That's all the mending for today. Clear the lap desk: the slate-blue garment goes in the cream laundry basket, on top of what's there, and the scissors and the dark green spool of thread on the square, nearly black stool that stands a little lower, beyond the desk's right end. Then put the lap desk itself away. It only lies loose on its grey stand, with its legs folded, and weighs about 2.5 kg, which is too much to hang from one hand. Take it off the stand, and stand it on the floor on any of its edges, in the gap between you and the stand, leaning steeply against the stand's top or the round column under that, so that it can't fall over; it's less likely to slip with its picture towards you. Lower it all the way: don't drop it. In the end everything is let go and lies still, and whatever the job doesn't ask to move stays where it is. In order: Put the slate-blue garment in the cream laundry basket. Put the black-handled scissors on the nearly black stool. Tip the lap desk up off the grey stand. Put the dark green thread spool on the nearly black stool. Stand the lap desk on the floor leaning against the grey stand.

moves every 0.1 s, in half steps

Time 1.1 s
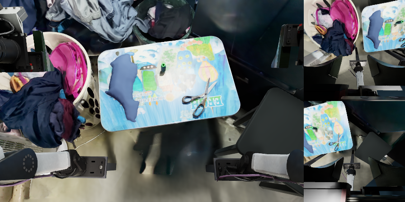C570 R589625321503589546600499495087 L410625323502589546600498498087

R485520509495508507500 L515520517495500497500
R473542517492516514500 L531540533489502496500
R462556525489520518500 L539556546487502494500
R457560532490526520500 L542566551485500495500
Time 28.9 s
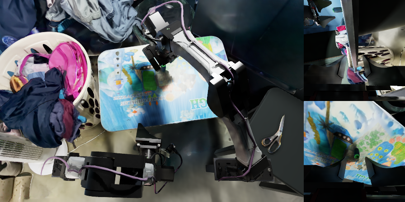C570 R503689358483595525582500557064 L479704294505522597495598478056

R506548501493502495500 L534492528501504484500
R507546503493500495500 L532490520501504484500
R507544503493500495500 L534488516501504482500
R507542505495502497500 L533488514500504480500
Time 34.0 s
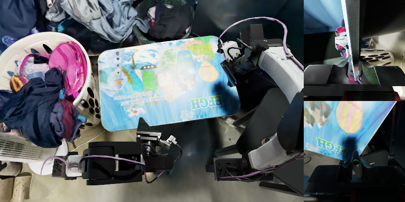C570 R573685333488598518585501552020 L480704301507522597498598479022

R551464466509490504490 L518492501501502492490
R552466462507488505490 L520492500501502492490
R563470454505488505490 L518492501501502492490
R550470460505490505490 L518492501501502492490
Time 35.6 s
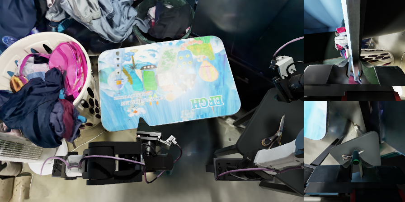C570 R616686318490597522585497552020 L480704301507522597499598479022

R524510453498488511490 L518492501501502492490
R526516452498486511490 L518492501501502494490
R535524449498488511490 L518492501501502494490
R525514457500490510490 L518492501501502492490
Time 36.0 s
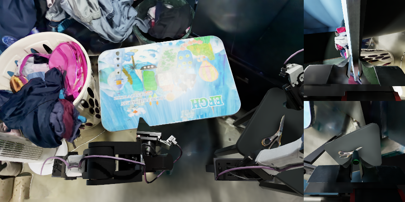C570 R625689312489597521585499552020 L480704301508522597499598479022

R524514463501488508490 L518492501501502492490
R531514468505488507490 L518492501501502494490
R542520464505488507490 L518492501501502494490
R536512473507490505490 L518494501501502494490
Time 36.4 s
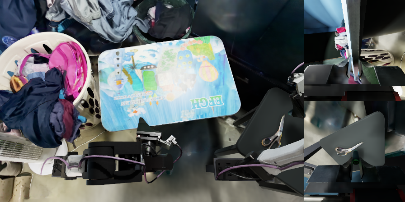C570 R632695304486597518585503552020 L480704301508522597499598479022

R541508480509490502490 L518492501501502492490
R550504487510488500490 L518492501501502494490
R564510482510490500490 L518492501501502494490
R548504485510492500490 L518494501501502494490
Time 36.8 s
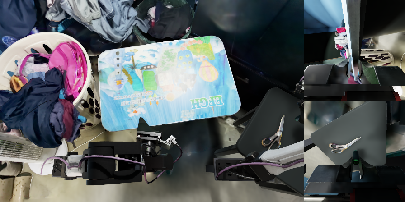C570 R642701298485597518585504553020 L480704301508521597499598479022

R546504483510492500490 L518492501501502494490
R550504483510490500490 L518492501501502494490
R561510478510490500490 L518492501501502494490
R545506481508492501490 L518494501501502494490
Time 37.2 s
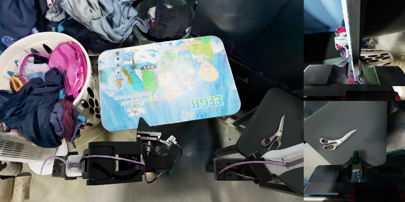C570 R652705293485597519585503553020 L480704301508521597499598479022

R538516485508492501490 L518492501501502494490
R531522492508490501490 L518492501501502494490
R533528494508490501490 L518492501501502494490
R522514496508492501490 L518492501501502494490
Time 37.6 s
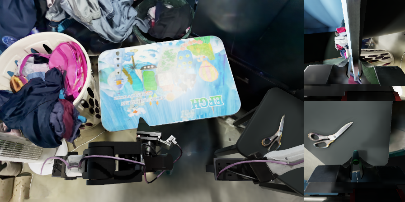C570 R657712290484597518584504554020 L480704301508521597499598479022

R513510502508494499490 L518492501501502494490
R506508509508494499490 L518492501501502494490
R502512512508494499490 L518492501501502494490
R496516509507496503490 L518492501501502494490
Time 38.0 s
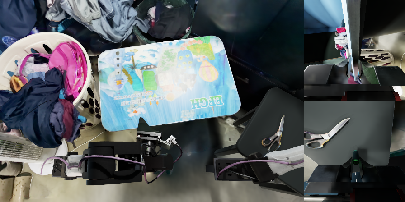C570 R659716290485597519584502555020 L480704301508521597499598479022

R491512508507496503490 L518492501501502494490
R489508506507496503490 L518492501501502494490
R487506505505496503490 L518494501501502494490
R484508503505496505490 L518492501501502494490
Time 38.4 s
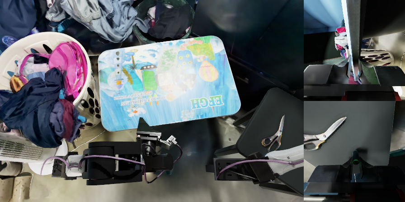C570 R661719290487597520584500555020 L480704301508521597499598479022

R480512502505496505490 L518492501501502494490
R480508502505496507490 L518492501501502494490
R480500502505496507490 L518494501501502494490
R482494503505496505490 L518494501501502494490
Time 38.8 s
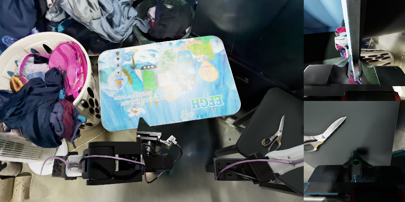C570 R661721290486597520584501555020 L480704301508521597499598479022

R482492503505496505490 L518494501501502494490
R482492503505496505490 L518492501501502494490
R482492503505496505490 L518492501501502494490
R482492503505496505490 L518494501501502494490
R482494501503498506490 L518494501501502494490
R482494503503498506490 L518492501501502494490
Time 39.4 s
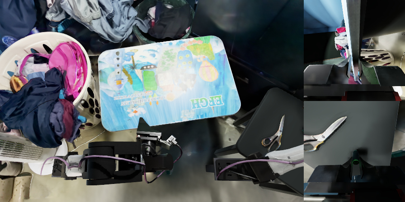C570 R661721290486597521583500556020 L480704301508521597499598479022

R482494501503498506490 L518494501501502494490
R484492503503498506490 L518494501501502494490
R482492503503498506530 L517480505501502494490
R482490503501500506530 L516468511501502494490
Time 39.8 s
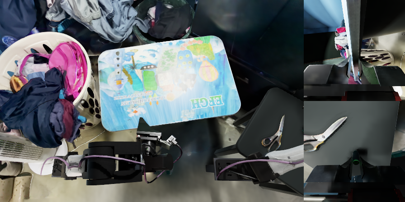C570 R660721290485597521583500556035 L480704302508521597499598479022

R484474503501500506526 L516456509501502494490
R494458501 L518444509501500494490
R496428499 L518438507501500494490
R498398500 L515440505
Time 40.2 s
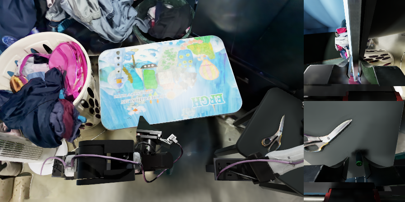C570 R657720290482596521583504556049 L481699302509523597500597477021

R505374503 L513444506
R503364518504496491500 L509446504
R489370527504494491500 L509444504
R471380532505490493500 L507442505
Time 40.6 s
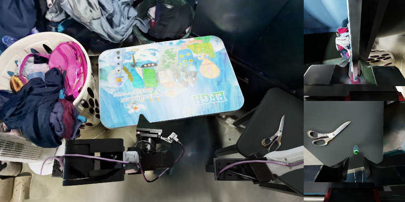C570 R658705292486596523582499557049 L481694303509523597501597477018

R473408529503492495500 L507452505
R471408528505492495500 L507450505
R470402526507494493500 L507446505
R465388531508492490500 L507438507
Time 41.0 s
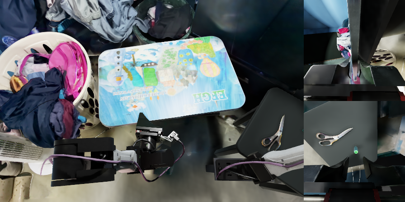C570 R655696296487596524579495562049 L481690304509523597500597477016

R470402526506494491500 L507444505
R456392526508492490505 L506434509
R442380527508490490505 L505420513506498497490
R422360529512486488505 L503402518499498496490
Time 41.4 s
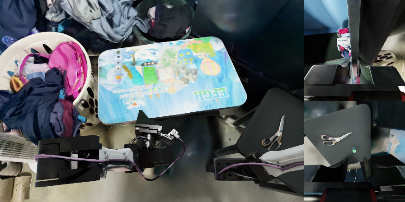C570 R650685300490596527575489566053 L481686305510526596500597474015

R409348527516486487500 L502390522495498497490
R410368517514488489500 L502392522493496497490
R414392508513490494500 L502398522495494497490
R419410503509490496500 L502406520495492497490
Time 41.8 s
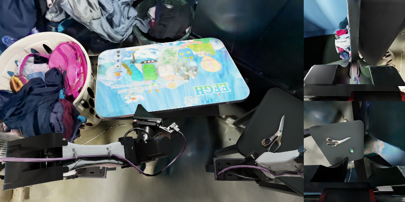C570 R638666305495594535566477572054 L481677308512535593501594465015

R439436499506496499500 L503418516499492496490
R435438500509494496500 L503420516499492496490
R429436501511492496500 L501418518499494496490
R417428503515488493500 L500412520497494494490
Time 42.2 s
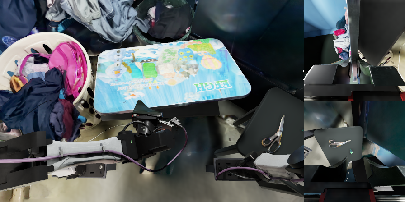C570 R629657307495592539560471575054 L481671310510542590501590457015

R431440499511492496500 L501420516501496494490
R428450495512490498506 L499422516501496494490
R424456496514488497506 L499422518501496494490
R410452498516484497500 L500416520499494494490
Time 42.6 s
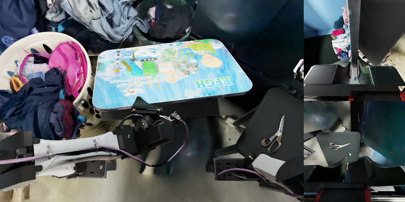C570 R618650308494589544552465578059 L481667312510548587501588452015

R428454497516488497500 L499422518503496493490
R428456497518488499500 L498432513507496495490
R422464496518484501500 L499440506509496494490
R413464500520480500500 L499440506511496494490
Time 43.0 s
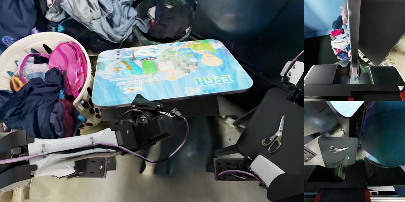C570 R607646309490586550543458580059 L481666313510550586501586450015

R407460501524476500505 L499440506511496494490
R406460499526474499505 L499440504511496494490
R418468499522478500500 L499444504511496494490
R421468500527478501500 L497446505511494494490
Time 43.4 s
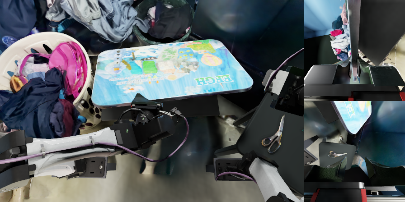C570 R592643309481581556530451582064 L481665314510551586501586449015

R419468503529476503500 L497446505511494494490
R434468506529480503500 L497446505513494494490
R432464508533476502500 L497446505513494494490
R427464512535474504500 L497448505513494494490
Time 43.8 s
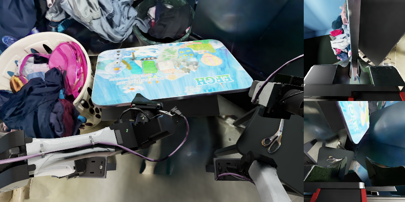C570 R582642307473577558521446581064 L481665314510551586501586449015

R439468511531478502500 L497448505513494494490
R435468512536476506506 L497448505513494494490
R429470513538474507506 L497448505513494494490
R442472515534478506500 L497448505513494494490
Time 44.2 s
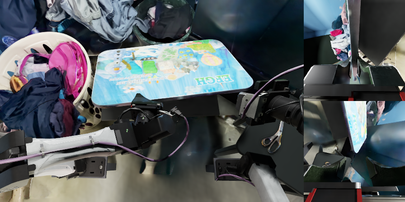C570 R571643306462571559509439579069 L481665314510551586501586449015

R436470516536476508500 L497448505513494494490
R433470523539474511500 L497446505513494494490
R441474521534478510500 L497448505513494494490
R437476524535478512500 L497448505513494494490
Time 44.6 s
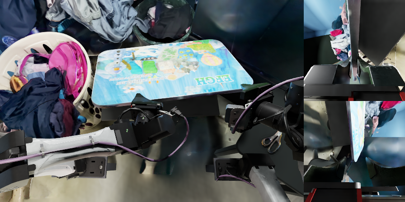C570 R559646305449563558498432573069 L481665314510551585501586449015

R432478529537480513500 L497448505513494494490
R432482527537478513500 L497448505513494494490
R429482525538480517500 L497446505513494494490
R432476527540484519500 L497448505513494494490
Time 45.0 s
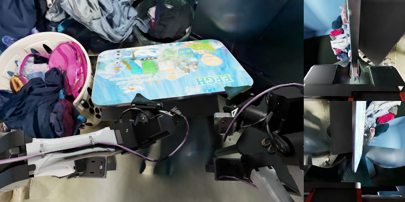C570 R548653305437557553491427567069 L481665314510551585501586449015

R427478524539482521500 L497448505513494494490
R448464526534490518500 L497448505513494494490
R462456527534496518500 L497448505513494494490
R466452523532498518500 L497446505513494494490
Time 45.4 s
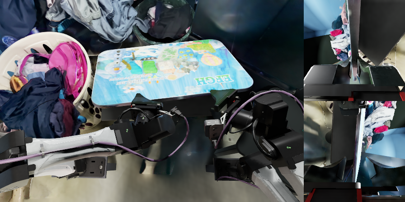C570 R539657305429551549488423562069 L481665314510551585501586449015

R464460515530496519500 L497448505513494494490
R470460514526498518500 L497448505513494494490
R477454519526502518500 L497446505513494494490
R481450518525502516500 L497446505513494494490
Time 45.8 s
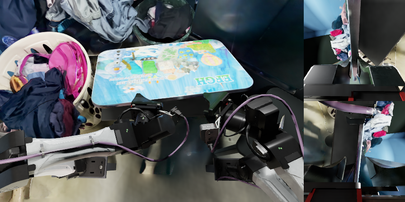C570 R535660304425547546487421560069 L481665314510551585501586449015

R483454517525502514500 L497446505513494494490
R483456517523502514500 L497448505513494494490
R483456515523502514500 L497446505513494494490
R485454517523504514500 L497448505513494494490
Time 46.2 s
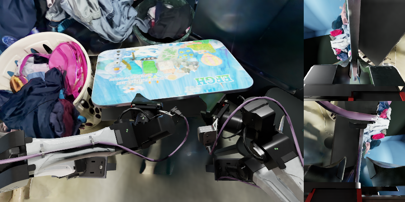C570 R532661303422545544486420558069 L481665314510551585501586449015

R489452518523506514500 L497446505513494494490
R495450519521508512500 L497446505513494494490
R498448521520508510500 L497448505513494494490
R500448520518508511500 L497448505513494494490
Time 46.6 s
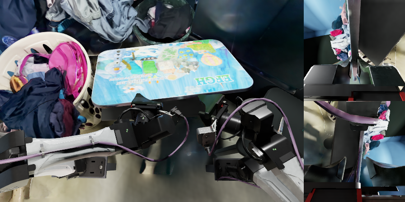C570 R531662303421543543487419557069 L481665314510551585501586449015

R500448520518508511500 L497446505513494494490
R500446520520508510500 L497446505513494494490
R499452518518508509500 L497448505513494494490
R499460514514504508500 L497448505513494494490
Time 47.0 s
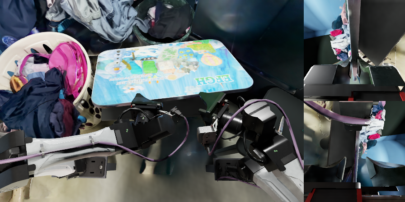C570 R531658304421539548490416553069 L481665314510551585501586449015

R498472511509502504500 L497446505513494494490
R499480506505502503500 L497448505513494494490
R501484504 L497448505513494494490
R500490502 L497446505513494494490
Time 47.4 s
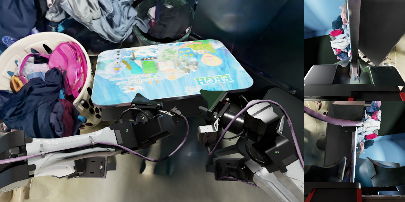C570 R531655305421535550493414550069 L481665314510551585501586449015

R500494500 L497446505513494494490
L497446505513494494490
L497448505513494494490
L497446505513494494490
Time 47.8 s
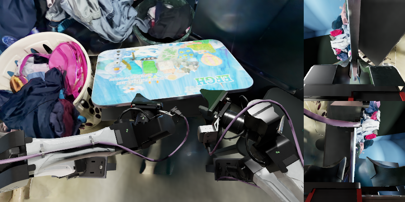C570 R531654305421535550493413550069 L481665314510551585501586449015

L497446505513494494490
L497446505513494494490
R503522516502500500500 L497448505513494494490
R504538534 L497448505513494494490
R504554546504498499500 L497448505513494494490
R500568543502494500500 L497446505513494494490
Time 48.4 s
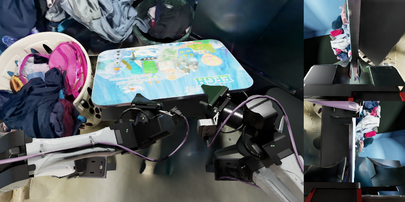C570 R533658311423535553495414550069 L481665314510551585501586449015

R493552528506490499500 L497448505513494494490
R488530521509488502500 L497448505513494494490
R485518519511490502500 L497448505513494494490
R489522518506490501500 L497446505513494494490
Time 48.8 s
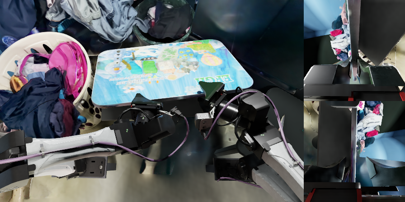C570 R532663316423535553495413550069 L481665314510551585501586449015

R490526512504490501500 L497446505513494494490
R494526509502492500500 L497448505513494494490
R492522501502492500500 L497448505513494494490
R494524499500492500500 L497448505513494494490
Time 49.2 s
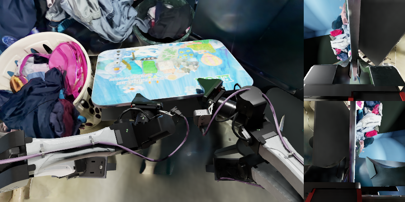C570 R531664320422534553495412548069 L481665314510551585501586449015

R494528501500492500500 L497448505513494494490
R494532503498492498500 L497446505513494494490
R496530499498492498460 L497448505513494494490
R497524493500492498460 L497448505513494494490
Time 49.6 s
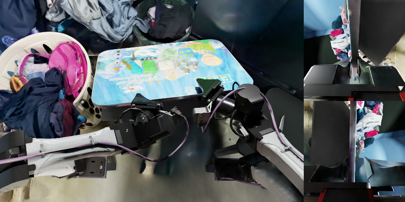C570 R531665321422534553495413549043 L481665314510551585501586449015

R496518491500492500460 L497446505513494494490
R497514493502494500469 L496448503513494494490
R497510494502494500474 L496448503513494494490
R495504497504494499484 L496452501513494494490
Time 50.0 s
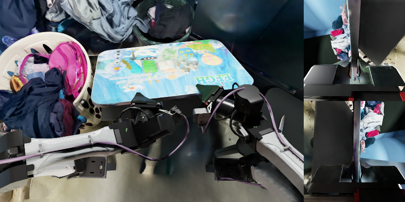C570 R531667321422535552495414550016 L481664314510551586501586449015

R495508495504494499485 L498454500511494494490
R495508495504494499485 L498456500511494494490
R497508494504494497490 L498456500511494494490
R497506494502494498490 L498454500513494494490
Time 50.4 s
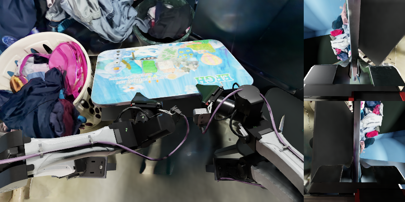C570 R531667321421533552495413549015 L481664314510551586501586449015

R497506494 L498454500513494494490
R497506494 L498454500513494494490
R497506494 L498454500513494494490
R499506496 L498454500513494494490
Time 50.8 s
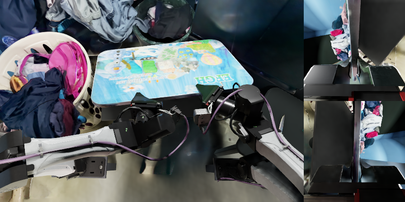C570 R531667321421533551495413548015 L481664314510551586501586449015

R499506496 L498454500513494494490
R499506496 L498454500513494494490
R499506496 L498454500513494494490
R499504496 L498454500513494494490
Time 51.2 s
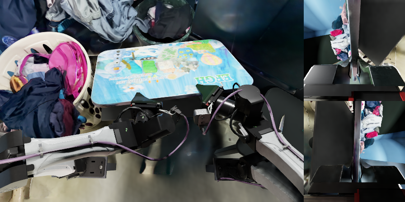C570 R531667321421533551494412548016 L481664314510551585501586449015

R500504498 L498454500513494494490
R500504498 L498454500513494494490
R500504498 L498454500513494494490
R500504498 L498454500513494494490
R500504498 L498454500513494494490
R500504498 L498454500513494494490
R500504498 L498454500513494494490
R500504498 L498454500513494494490
R500504498 L498454500513494494490
R500504498 L498454500513494494490
R500504498 L498454500513494494490
L498454500513494494490
L498454500513494494490
R499494496 L498466500509496496540
R501484494 L498476500507498497540
R501472494 L500492500502498498538
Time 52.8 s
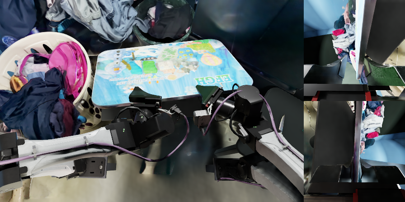C570 R531668320421535550492413548017 L481660314510548587502587451053

R499456494498502502483 L502528500494500503507
R499454494499502504483 L510532498495512495500
R498452498499504506482 L519532494496524489500
R498454500501502508490 L527532491498534480500
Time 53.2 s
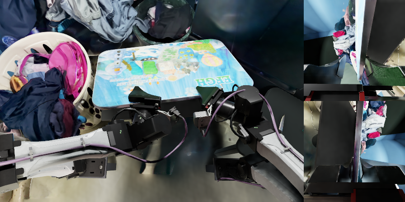C570 R532669319422538549490414549019 L481660314513548587501587451060

R497450505501502508490 L535530491497540474500
R497448505504504509490 L546528494496544470500
R495446507504504509490 L551528492496546468500
R495446507504504509490 L557524491498548466500
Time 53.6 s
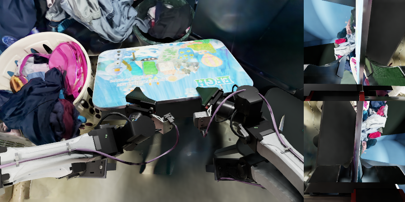C570 R532669318422538549489414550019 L482661313534543584502588453060

R497446507504504509490 L559526487496550466500
R497446507504504509490 L560526485496552466500
R495446507504504509490 L560522483495554464500
R495446507506504509490 L555522488496544470500
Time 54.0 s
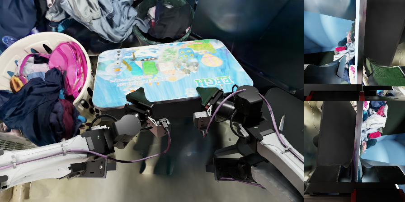C570 R532669318422538549489414550019 L485663314550539578503589454060

R497446507504504509490 L548520493496534478500
R495446507504504509490 L542520496495526483500
R495446507504504509490 L533526494494520489500
R497446507506504509490 L528538497491518494500
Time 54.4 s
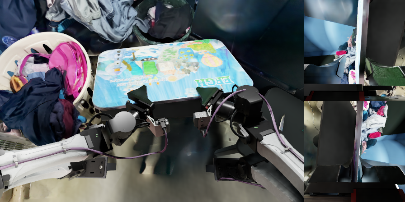C570 R532669318422539549489414550019 L488662315559534573505589455060

R497446507506504509490 L526538499491516494500
R497446507504504509490 L524538498491514494500
R495446507504504509490 L523536492491514494460
R497446507504504509490 L524534489493514493460
